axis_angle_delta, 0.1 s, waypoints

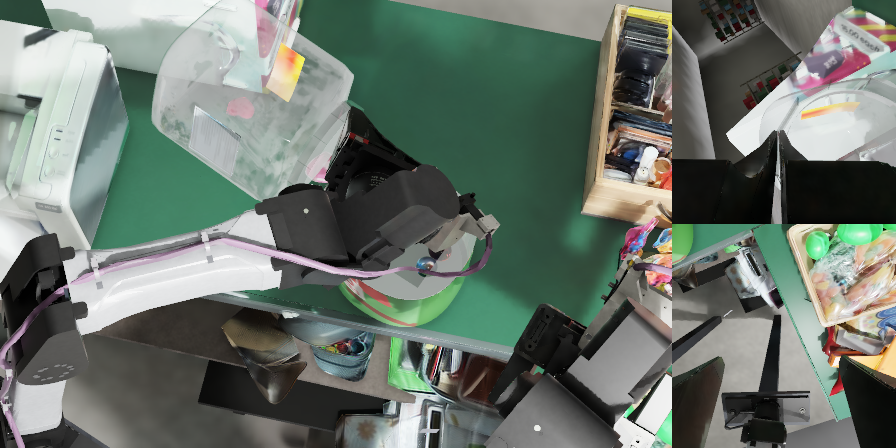R 273 -275 329, 51 -1 -86, -2 -100 1, 87. L 441 54 306, 85 32 -41, -47 17 -86, 1. Camera -52 -225 1336, 34 21 -92, 53 -85 0

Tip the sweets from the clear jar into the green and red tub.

right position: 0.0 0.0 0.0
left position: -0.2 3.7 -1.1; rotation: -1.00 0.02 0.00 22.9; gripper: 0.0
